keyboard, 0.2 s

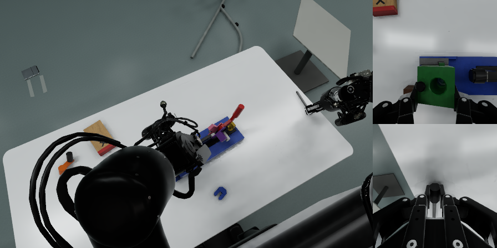R 477 831 471, -9 97 24, -95 -1 -31, 18. L -59 722 240, -16 95 25, 84 0 54, 49. Camera 847, 0 89 45, 100 0 0

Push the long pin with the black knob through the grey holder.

R> x18 L> x42
